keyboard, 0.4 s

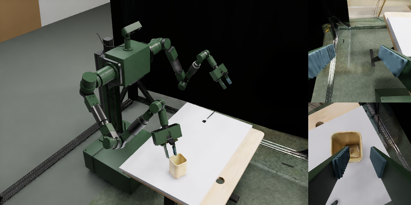R 92 1141 1176, 21 90 -39, -88 0 -48, 40. L 548 1166 1942, 56 71 -42, -60 0 -80, 86. Base. Head 0 49. Camera 1285, 0 56 83, 100 0 0

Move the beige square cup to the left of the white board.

R> d5 f38 s19 q4
